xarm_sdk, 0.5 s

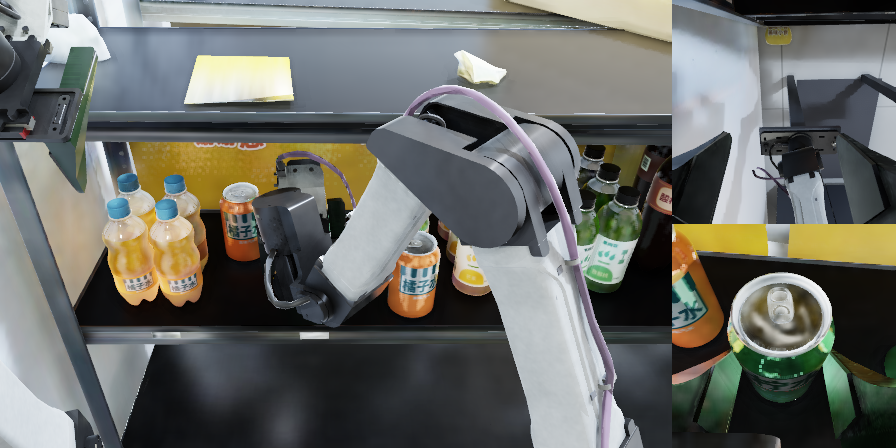R 410 41 64, 97 2 -23, 4 -100 6, 66. L 190 271 308, 44 -2 -90, -2 -100 1, 87. Camera -246 -4 566, 81 0 -58, 0 -100 0
right.set_servo_cartesian([410.5, 40.5, 64.1, 164.2, -76.3, 17.5])
right.set_gripper_position(640)
left.set_servo_cartesian([190.4, 271.5, 308.0, 179.2, -26.3, -0.9])
left.set_gripper_position(850)

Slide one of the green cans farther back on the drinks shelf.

right.set_servo_cartesian([426.6, 24.4, 68.5, 171.8, -79.7, 3.4])
right.set_gripper_position(508)
